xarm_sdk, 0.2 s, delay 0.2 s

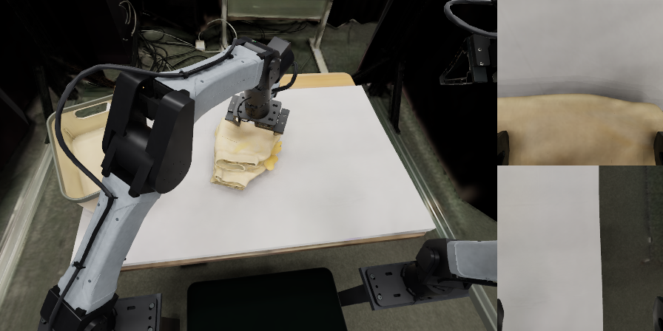R 271 -359 304, 47 0 -88, -1 -100 0, 98. L 407 -33 48, 21 -11 -97, -41 -91 2, 98. Camera -31 75 563, 52 -11 -84, -12 -99 6
right.set_servo_cartesian([271.1, -358.8, 303.6, 179.9, -27.9, -0.3])
right.set_gripper_position(850)
left.set_servo_cartesian([406.9, -32.6, 47.7, 178.9, -14.0, -23.8])
left.set_gripper_position(850)

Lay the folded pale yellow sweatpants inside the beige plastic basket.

left.set_servo_cartesian([403.2, -17.8, 27.0, 180.0, -10.8, -24.0])
